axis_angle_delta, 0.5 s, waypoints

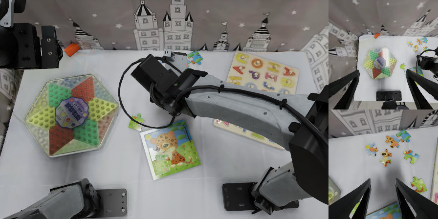R 304 1 80, 55 -2 -84, -13 -99 -5, 52. L 271 271 314, 47 0 -88, 0 -100 0, 98. Camera 10 38 684, 35 -3 -94, -4 -100 1

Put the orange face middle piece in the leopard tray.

right position: 5.6 -1.0 -2.2; rotation: -0.13 0.34 -0.93 5.8; gripper: 5.2
left position: 0.0 0.0 0.0
